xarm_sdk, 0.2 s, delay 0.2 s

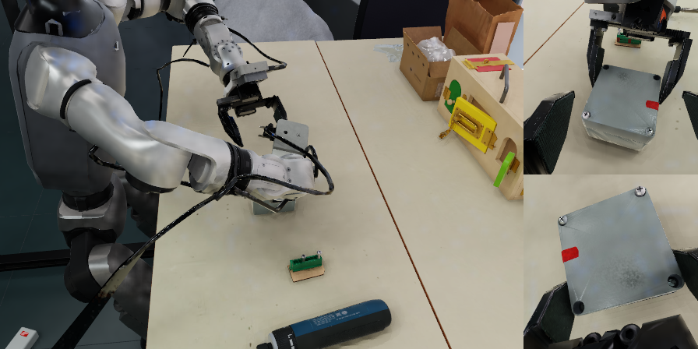R 292 -100 49, -6 71 -70, 100 8 -1, 79. L 278 -43 111, 31 -87 -39, -94 -34 2, 78. Camera 224 -698 580, 6 76 -65, 100 -8 1
right.set_servo_cartesian([291.7, -99.5, 48.8, -179.6, -45.8, 94.4])
right.set_gripper_position(843)
left.set_servo_cartesian([278.3, -42.5, 110.8, 177.3, -67.0, -67.3])
left.set_gripper_position(833)

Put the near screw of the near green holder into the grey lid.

right.set_servo_cartesian([292.3, -99.8, 59.3, -180.1, -46.2, 95.5])
right.set_gripper_position(850)
left.set_servo_cartesian([278.4, -42.5, 110.6, 177.3, -66.9, -67.3])
left.set_gripper_position(841)
